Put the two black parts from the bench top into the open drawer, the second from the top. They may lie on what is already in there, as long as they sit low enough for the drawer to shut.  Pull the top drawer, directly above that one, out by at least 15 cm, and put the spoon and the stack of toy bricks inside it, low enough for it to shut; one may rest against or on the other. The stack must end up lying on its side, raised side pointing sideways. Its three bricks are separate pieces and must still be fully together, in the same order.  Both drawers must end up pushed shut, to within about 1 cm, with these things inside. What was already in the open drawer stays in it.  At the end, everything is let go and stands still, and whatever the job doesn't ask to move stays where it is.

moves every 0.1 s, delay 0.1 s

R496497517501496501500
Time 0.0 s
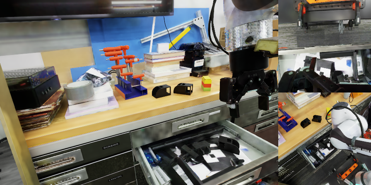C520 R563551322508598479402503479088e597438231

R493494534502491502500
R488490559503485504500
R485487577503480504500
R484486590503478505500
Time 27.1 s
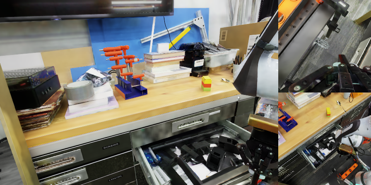C520 R568601311460586467425490565001e589441277

R486520539505499508500
R484512545507499507500
R481507548514500508500
R478504555521502510500
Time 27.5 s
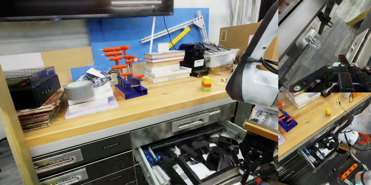C520 R565607319455584470425483564000e589446289

R475503566527503512500
R474502572531504513500
R474502576532504513500
R474503578533504513500
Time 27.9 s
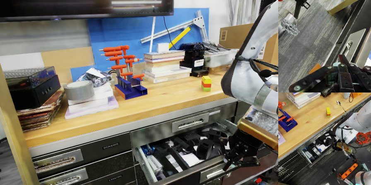C520 R559608334445583491431461560000e589448293

R475503579533504512500
R475504579534504512500
R476504576532504512500
R476503574531504512500
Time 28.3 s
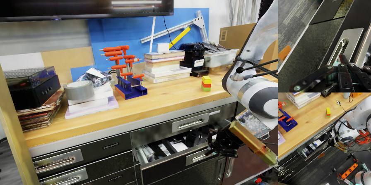C520 R553609353437575519439437548001e590453299

R480502566524503509500
R483501558518502506500
R486500549512501503500
R488498542508501502500
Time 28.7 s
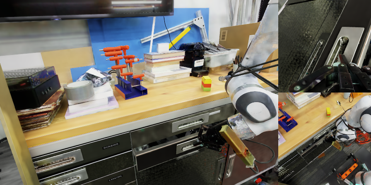C520 R548611368432565534445424535001e591460307

R491497531506501501500
R493496523505501501500
R495496516504501500500
R496496512504501500500
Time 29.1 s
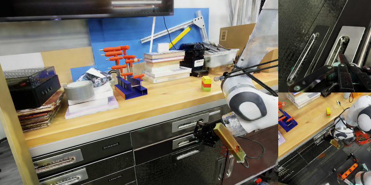C520 R546611374431563536446422533001e591462309

R497496511504501500500
R497496510504501500500
R497496510503501500500
R498496509
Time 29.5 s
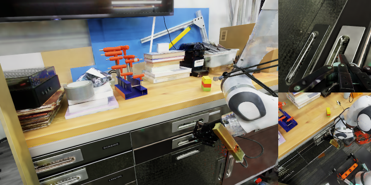C520 R546611375431562537446422532001e591462310

R499497507
R499497507
R499497507
R499497507
R499497507
R499497507
R499497507
R499497507
R499497507
R499497507
R507489493500501502514
